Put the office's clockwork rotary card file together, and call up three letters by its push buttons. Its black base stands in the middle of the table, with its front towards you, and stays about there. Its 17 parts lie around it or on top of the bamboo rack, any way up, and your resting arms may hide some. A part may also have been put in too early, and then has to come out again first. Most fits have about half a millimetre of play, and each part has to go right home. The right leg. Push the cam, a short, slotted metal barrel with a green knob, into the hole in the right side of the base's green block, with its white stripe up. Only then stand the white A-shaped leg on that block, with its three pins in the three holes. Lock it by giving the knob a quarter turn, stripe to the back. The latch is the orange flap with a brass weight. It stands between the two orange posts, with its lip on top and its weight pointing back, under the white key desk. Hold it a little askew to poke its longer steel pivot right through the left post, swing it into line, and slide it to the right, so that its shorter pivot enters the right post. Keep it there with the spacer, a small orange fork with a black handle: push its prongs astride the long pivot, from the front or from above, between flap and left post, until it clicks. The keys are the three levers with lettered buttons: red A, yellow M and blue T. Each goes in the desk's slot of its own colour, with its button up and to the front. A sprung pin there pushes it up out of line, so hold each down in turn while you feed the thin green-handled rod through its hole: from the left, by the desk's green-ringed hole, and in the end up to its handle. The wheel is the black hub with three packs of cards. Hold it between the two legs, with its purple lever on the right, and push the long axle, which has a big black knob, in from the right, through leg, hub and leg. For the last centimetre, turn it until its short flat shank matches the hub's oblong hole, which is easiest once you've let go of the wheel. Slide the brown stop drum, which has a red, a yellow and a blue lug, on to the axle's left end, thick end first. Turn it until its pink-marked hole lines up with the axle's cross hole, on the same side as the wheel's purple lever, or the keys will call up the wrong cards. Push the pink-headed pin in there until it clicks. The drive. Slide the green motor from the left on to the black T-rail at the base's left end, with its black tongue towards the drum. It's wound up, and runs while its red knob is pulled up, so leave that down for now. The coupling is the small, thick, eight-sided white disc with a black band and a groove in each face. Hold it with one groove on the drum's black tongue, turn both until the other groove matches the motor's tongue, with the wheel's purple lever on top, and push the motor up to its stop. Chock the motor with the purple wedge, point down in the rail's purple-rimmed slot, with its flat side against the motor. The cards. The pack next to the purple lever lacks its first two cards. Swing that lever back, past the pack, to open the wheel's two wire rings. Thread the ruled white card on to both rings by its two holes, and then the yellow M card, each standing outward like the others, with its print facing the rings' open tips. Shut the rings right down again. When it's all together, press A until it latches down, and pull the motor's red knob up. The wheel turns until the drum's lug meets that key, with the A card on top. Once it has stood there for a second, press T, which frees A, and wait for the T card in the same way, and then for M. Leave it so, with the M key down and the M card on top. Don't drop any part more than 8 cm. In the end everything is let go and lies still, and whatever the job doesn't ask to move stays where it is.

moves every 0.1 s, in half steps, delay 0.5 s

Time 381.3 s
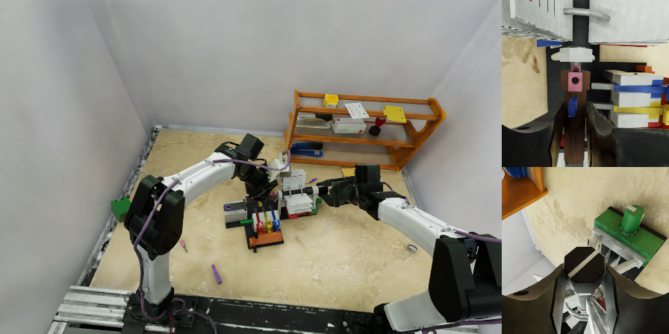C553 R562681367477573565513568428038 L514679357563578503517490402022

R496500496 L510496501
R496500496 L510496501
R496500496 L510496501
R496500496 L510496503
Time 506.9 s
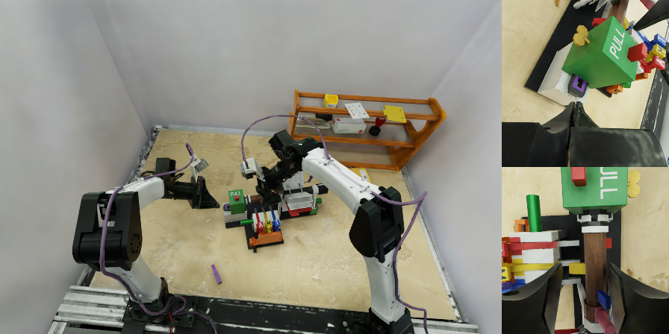C553 R507676353436575485485507599048 L473682352591538518540437433000

R473464512513494515500 L500506498
R476476506509494511500 L500506498
R482484505505496510500 L500506498
R486494503502498506500 L500504500
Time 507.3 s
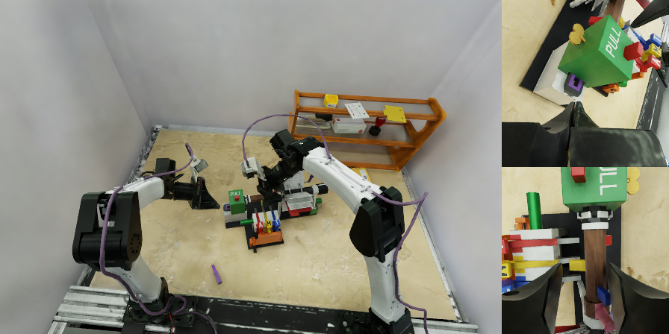C553 R507675353435575485485506599048 L473682352591537517539436434000

R492500499
R496506498
R498508496
R500508496
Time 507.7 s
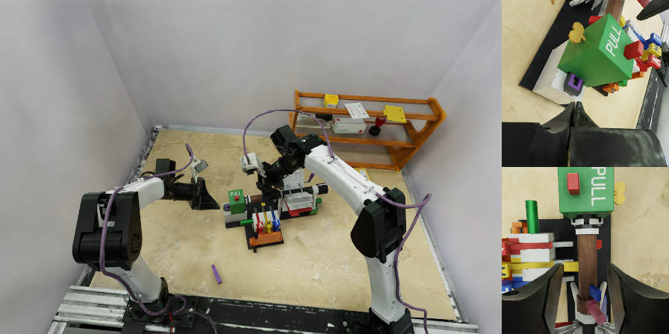C553 R505670355432572488483500599048 L473682351591537517539436434000

R502508496
R502508498
R502508498
R502508498
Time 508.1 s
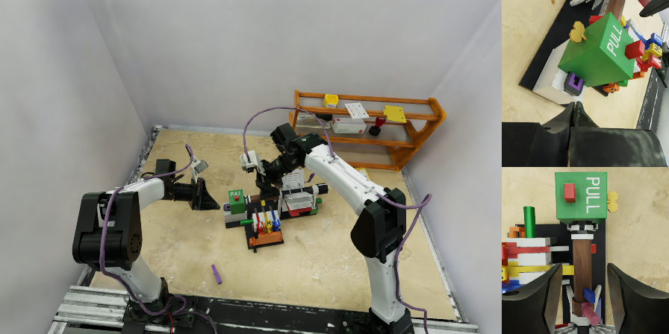C553 R504669356431571489483499598048 L474683351591537517539435434000

R502508498
R502508498
R502508498
R502508498
R502508498
R502508498
R502508498
R493496485496516494500
R482484473493532490500
R472468454491544487493
R466440448497552486493
R466428448499558486491
R470432452499562484495
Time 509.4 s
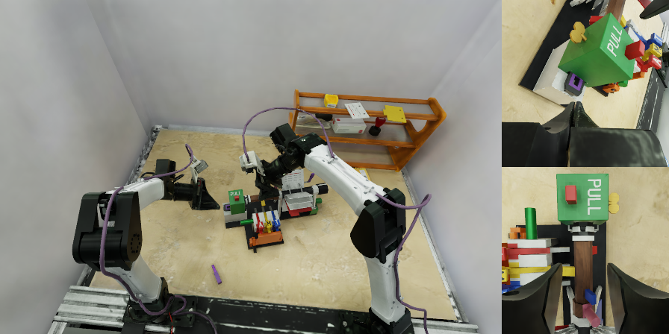C553 R504670355431571488483499599048 L474682351591537517539435434000

R484456477501550486500
R484470477499552486495
R482474475501554486495
R473476464501562486493
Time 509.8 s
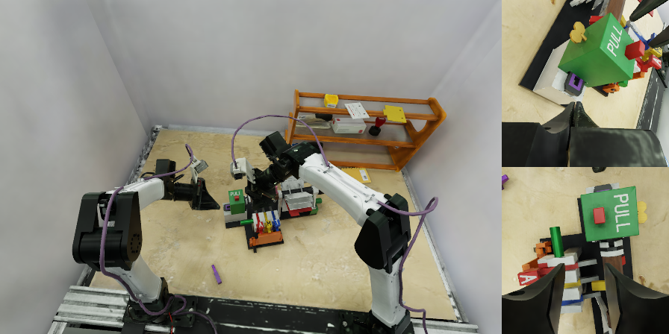C553 R498669345435575492497508600041 L474682351591537517539435434000

R464474451503564488500
R462490449505566490500
R465508459505570490500
R481510485508558493500
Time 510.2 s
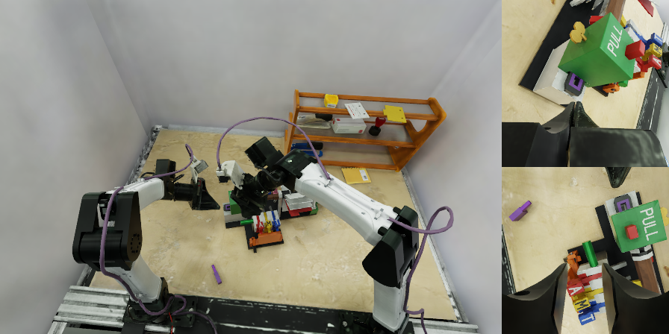C553 R493663336440580502518511598035 L474683351591537517539435434000

R481520493508556495500
R481534493510554495500
R481540491510552493500
R477550482507548491500
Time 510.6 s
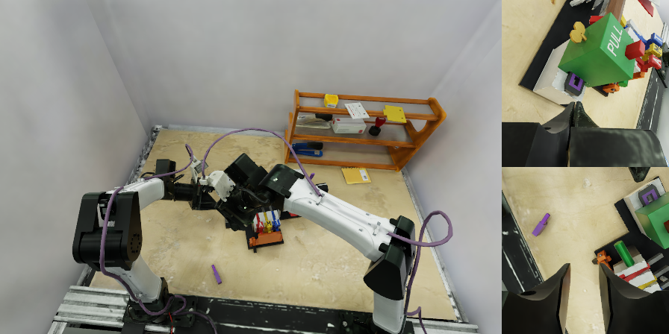C553 R486663324449585512540512591030 L474683351591537517539435434000

R472556478507548491500
R475572484507550487500
R481582483505550486500
R483578485507548485500
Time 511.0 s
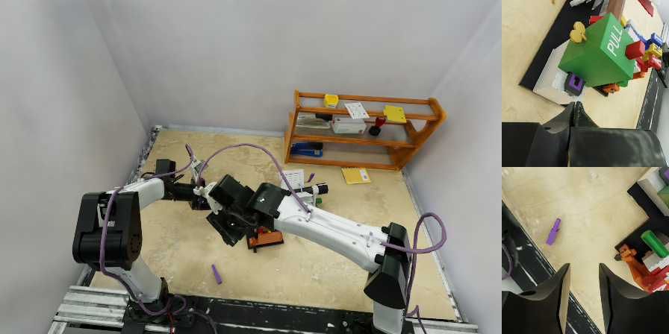C553 R483668317457588520559511580030 L474683351591537517539435434000

R487566489507544487500
R492554497509538489500
R497534508509530491500
R495524512512522493500
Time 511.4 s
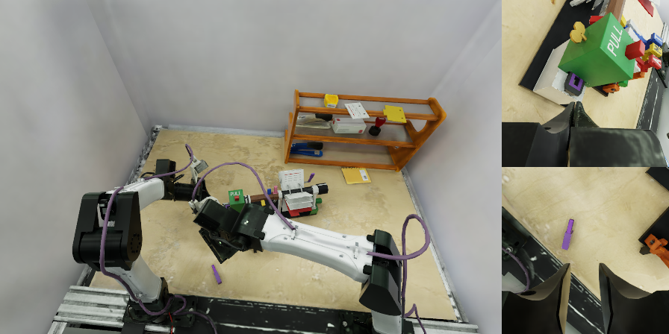C553 R478677307466590526574508567030 L474683351591537517539435434000

R493516515512518493500
R489514513514514495500
R489512513512510495500
R489510513514508495500
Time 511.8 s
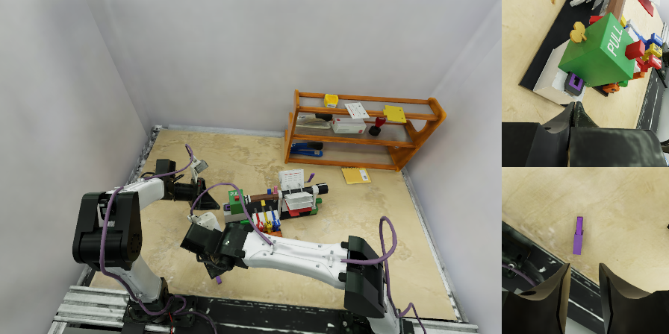C553 R476685302474592528583506556030 L474683351591537517539435434000

R489508517514508495500
R489510517514508495500
R489510517512508495500
R493504519512508495500
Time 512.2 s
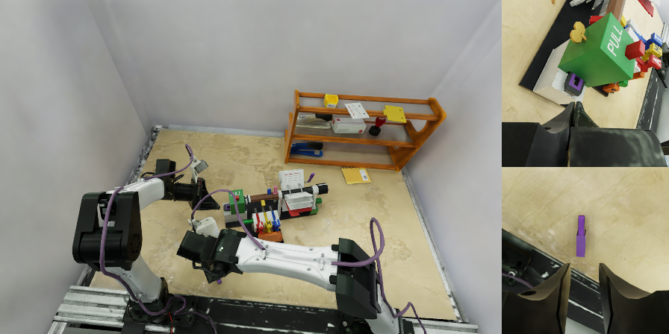C553 R475689300478593529586504551030 L474683351591537517539435434000

R496500522514508497500
R496496524514506497500
R498496526514506497500
R498496526514504497500
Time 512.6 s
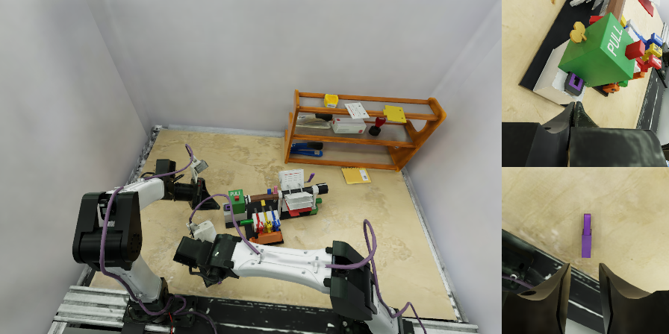C553 R474691298480593529587503550030 L474683351591537517539435434000

R498496526514504497500
R498496524512504497500
R499498518510504497500
R503500512506502498500
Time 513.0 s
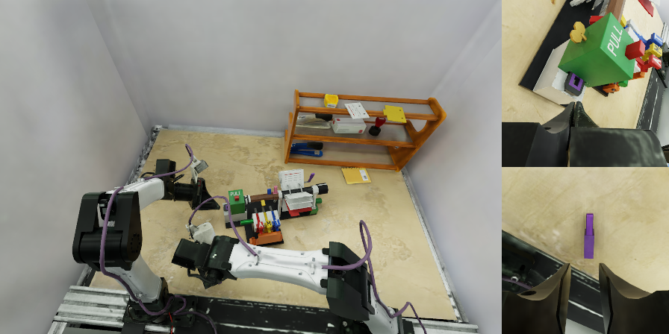C553 R474692297480594529587503549030 L474683351591537517539435434000

R504500506
hold
hold
hold
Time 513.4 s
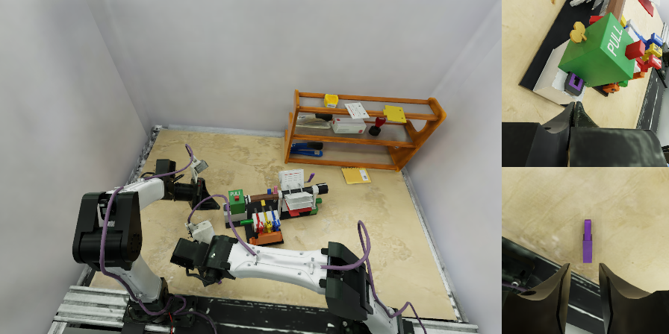C553 R473691300481592533588501548030 L474683351591537517539435434000

hold
R492512507498500502500
R485526515500498504500
R483536519
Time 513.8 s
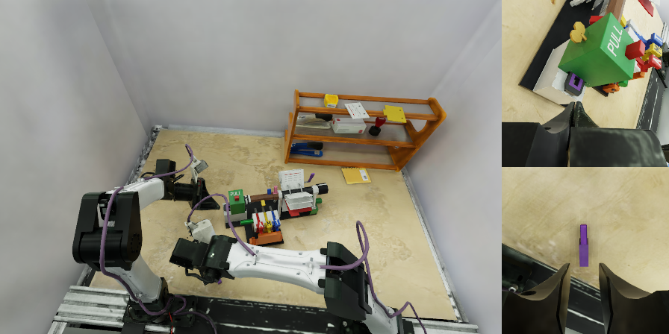C553 R473691301482592535588499547030 L474683351591537517539435434000

R481540519
R490538521
R493534519
R497532516
R499534510
R503538508
R505540508496498496500
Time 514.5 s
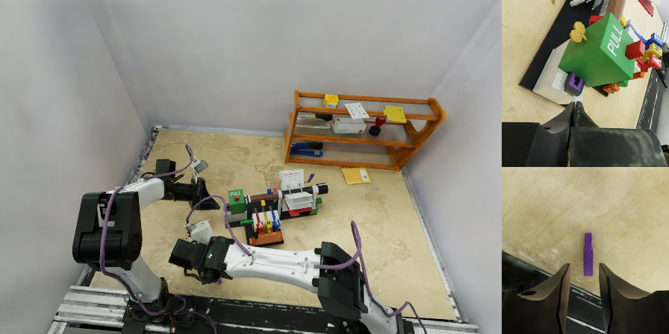C553 R471695302481591536588500547030 L474683351591537517539435434000

R507538508
R507530508
R504522506
R502516502
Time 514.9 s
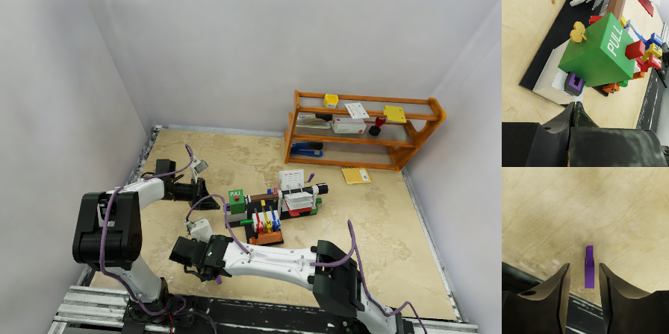C553 R470697304480591537588501547030 L474683351591537517539435434000

R502514500
R502514500
R504514500
R504514500
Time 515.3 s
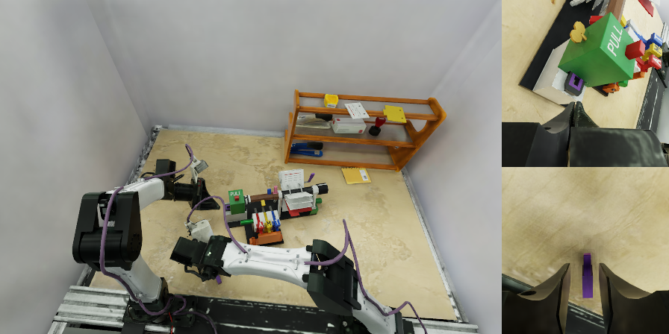C553 R470700305482591536589499546030 L474683351591537517539435434000

R506514498
R502508498
R500504498
hold
hold
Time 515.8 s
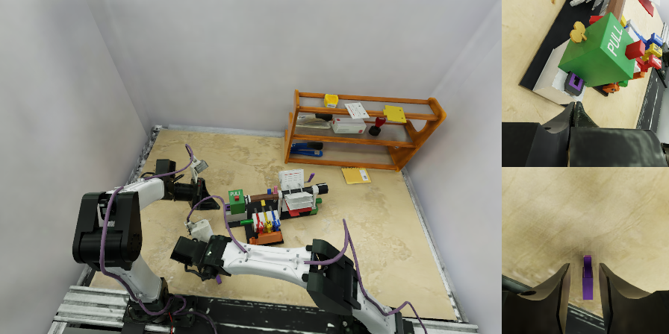C553 R470701305481591536588500547030 L474683351591537517539435434000

hold
R500498500502502500469
R500498500502502500469
R500498500502502500481
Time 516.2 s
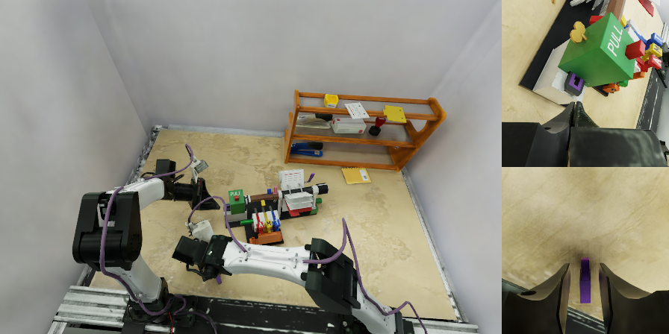C553 R470702305481592535588500548030 L473683351591537517539435434000

R502498500502502500490
R500498500502502500490
R502498500502502500490
R506486500500500498490
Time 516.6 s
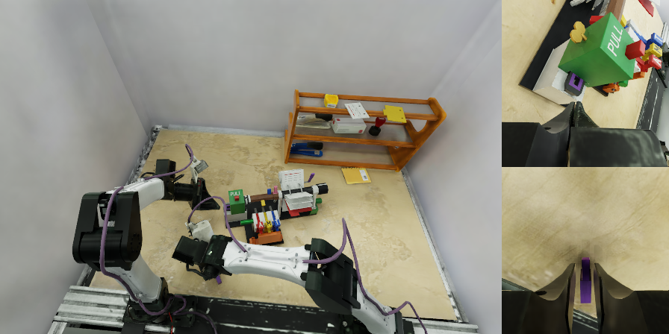C553 R470702305481592535588500548015 L473683351591537517539435434000

R510474499
R510460499
R508448497
R502434500
R490422503502500506490
R486428505505500508490
R490446503502500506490
R496456502
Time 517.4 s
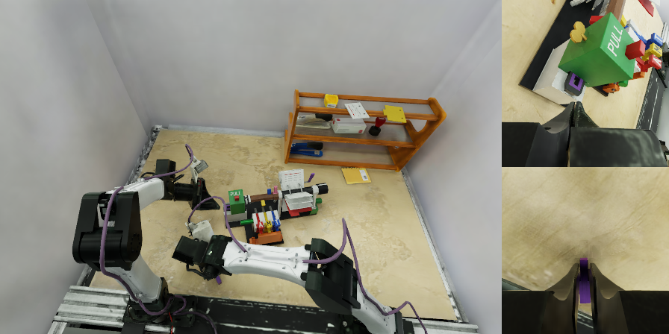C553 R471702305482592534588499548011 L473683351591537517539435434000

R494460504502502506490
R492460505503502508490
R490462505503502508490
R490464505505502508490
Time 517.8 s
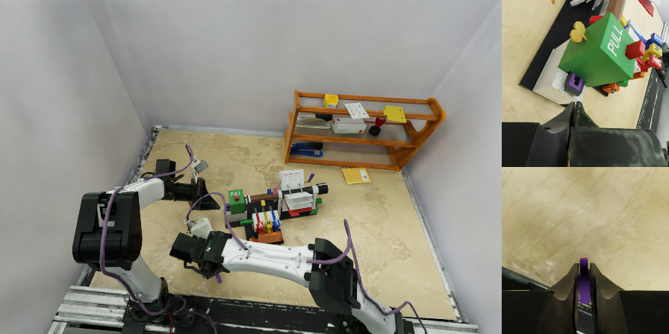C553 R471697305483593534588498548011 L473683351591537517539435434000

R492466505503500508490
R496476502502500506490
R498482502
R498488500
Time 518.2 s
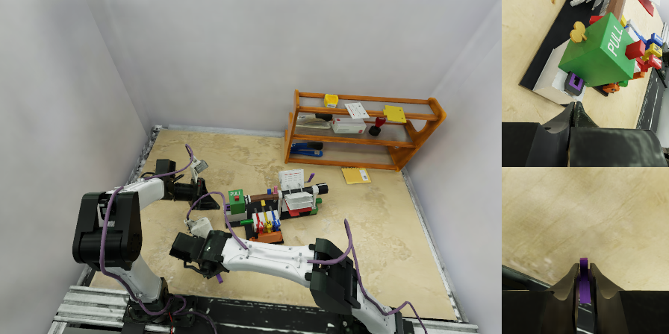C553 R472696305484593534588498548011 L473683351591537517539435434000

hold
hold
R500504500
R500504500
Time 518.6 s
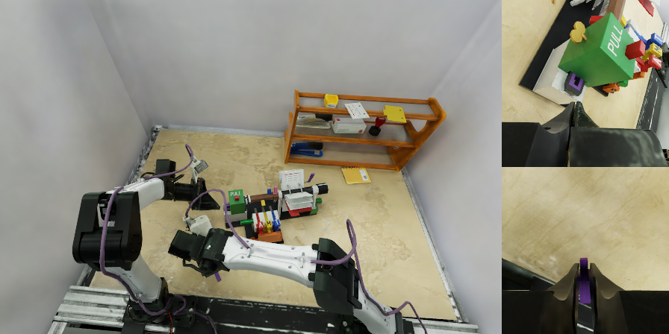C553 R471693305482592535588499548011 L473683351591537517539435434000

R500504500
R500504500
R500504500
R500504500
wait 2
R506494502488510505490
R510484503477518510490
R513472509467528515490
R517458515459532519490
R513446515456534523490
R509440511456534525490
R506438506454534526490
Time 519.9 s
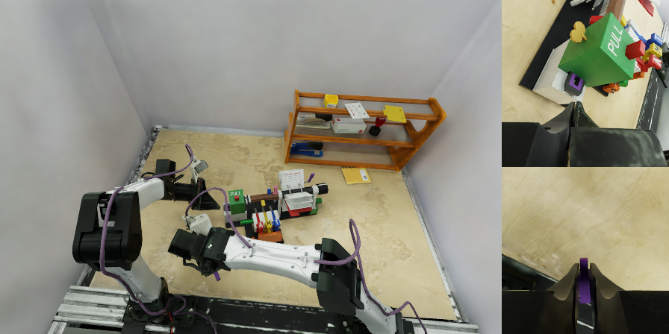C553 R471692305481592534588501547011 L473683351591537517539435434000

R506442502454532526490
R506444502452532526490
R508442503452532526490
R506440506454534526490
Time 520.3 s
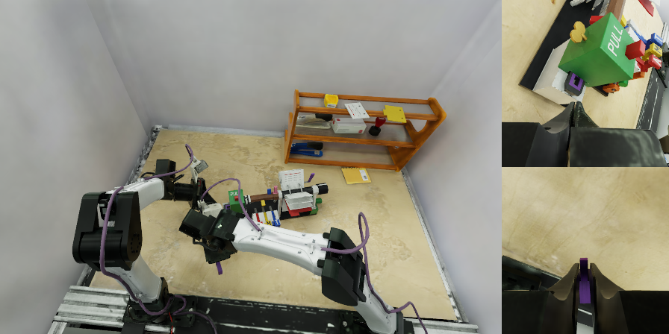C553 R474687311479595523595514528011 L473683351591537517539435434000

R504438506454534528490
R504436504454532528490
R502434504454532530490
R504436506452532528490
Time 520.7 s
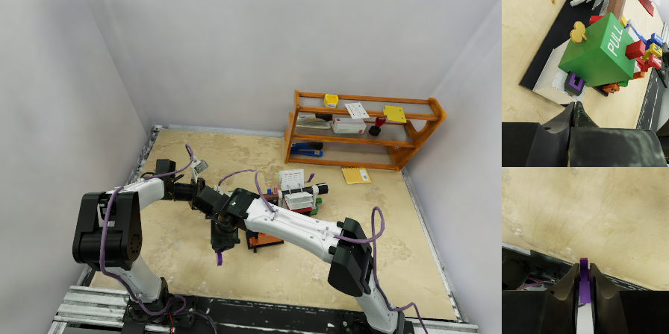C553 R476682315473596512596526510011 L473683351591537517539435434000

R504438506452532528490
R506440506452532528490
R506438506452532528490
R506438506452530528490 L497482484513498509520
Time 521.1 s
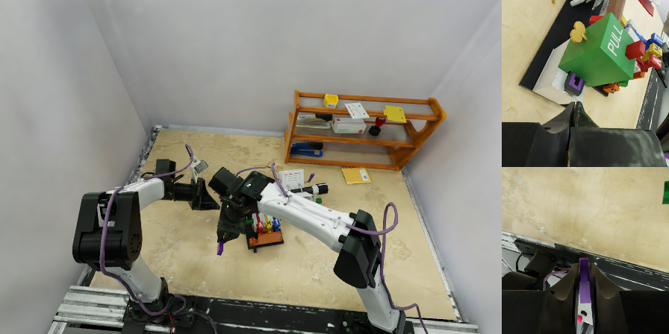C553 R478675320464593501593536488011 L473683351591537517539435434000

R506444504450530528490 L496464470527496516520
R506450506448530528490 L494442450540494523531
R506452506448530528490 L494420446554494524515
R511450509452530528490 L496416446556494526511
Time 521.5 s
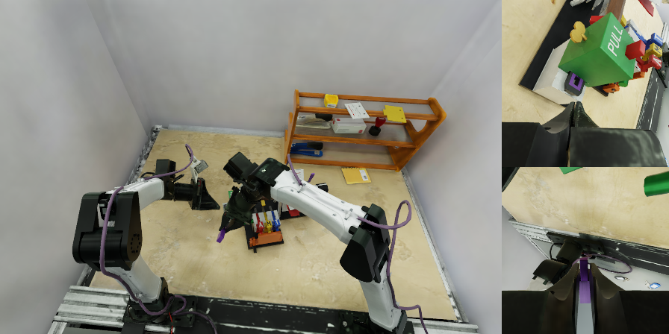C553 R480668325454588494584541465011 L473683351591537517539435434000

R513448511454530528490 L498428442552494526500
R508458503464520523490 L498440442546494527500
R500470496473510518490 L494444442546492527500
R491482487481500515490 L492444442546490527500
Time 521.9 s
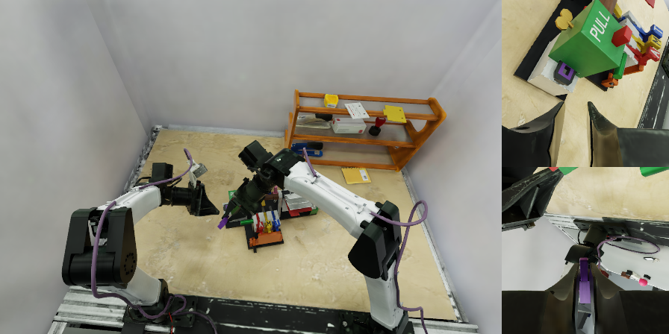C553 R483661329443582488572542444011 L472678346588541523545444430028

R491492483485496511490 L488446445546490529500
R493494483487496511490 L486446449544488529500
R495496482489496509490 L484448453544486529500
R495496484488496507490 L481446459544484529500
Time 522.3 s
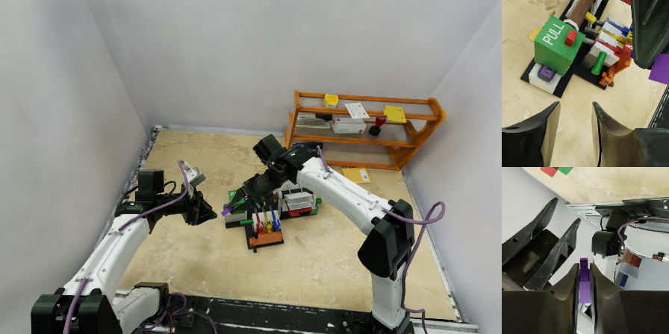C553 R486655333435575486558537428011 L472665337582542538552472419034

R495492486492496507490 L477436466548480528500
R497490492496498506490 L478424480550478524500
R498494496 L481420491550476520500
L480430506543474515500
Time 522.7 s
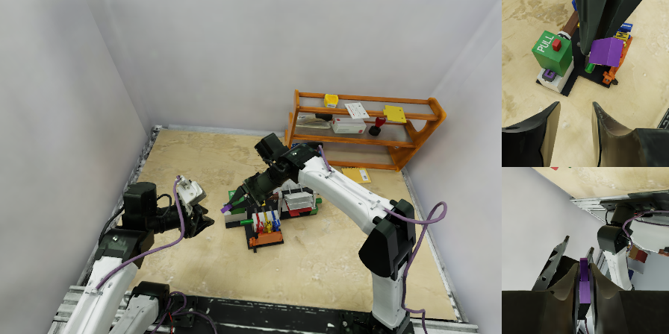C553 R485654333433572484556537426011 L472655327576540551556499417034

L489450519531478508500
L494462527522480502500
L502462528518486495500
L514460523517494493500
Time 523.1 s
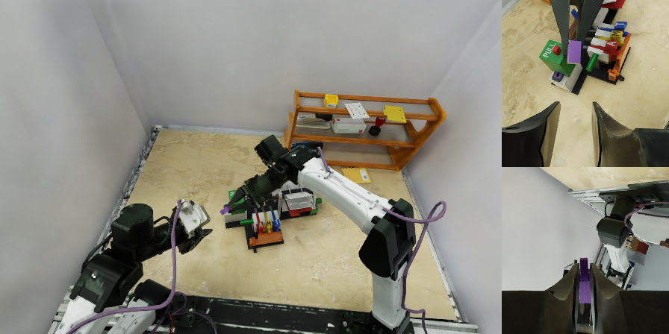C553 R485654331431569481556535425011 L473646318572536560555524420034

L521458518515500489500
L523458516515502489500
R502504502 L519460515515500489500
R502504502 L517468513513500489500
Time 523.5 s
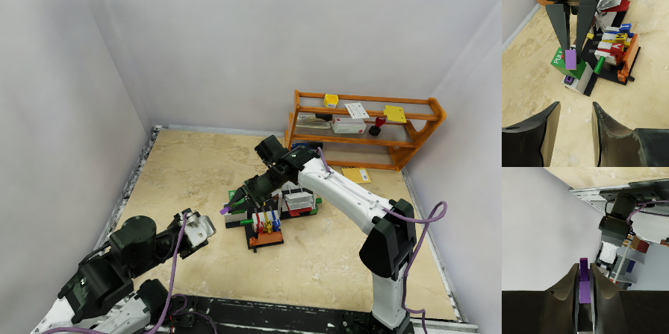C553 R484654331430569480556535425011 L473644316568535565554536424034

L515474513511500491500
L511478515510498493500
L509480515510498493500
L509480513510498493500
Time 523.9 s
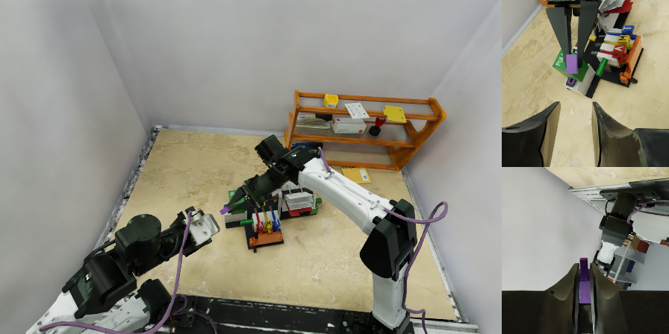C553 R484653331430569481556536425011 L475643317568534565553538424034

L507476514511498491500
L507474514511496491500
L507474514511496491500
L505476512509498491500
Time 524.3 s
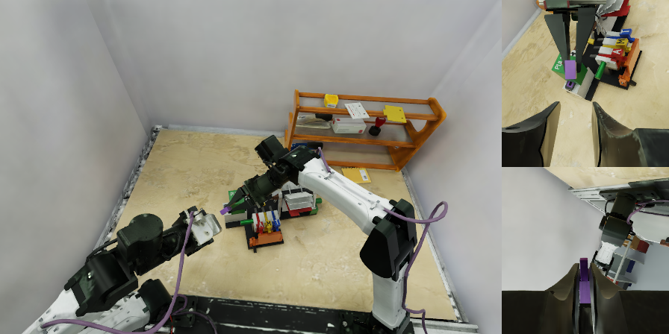C553 R485654331430569480556535425011 L476643317569534564553538424034

L505480508508498493500
L502488504506500496500
L502494502
hold
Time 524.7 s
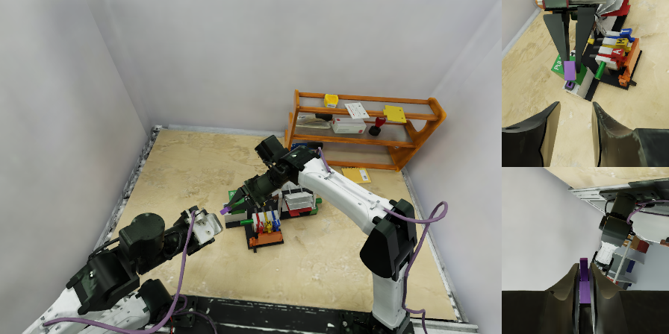C553 R485654331430569480556535425011 L477643318569534565553538424034

hold
hold
hold
hold
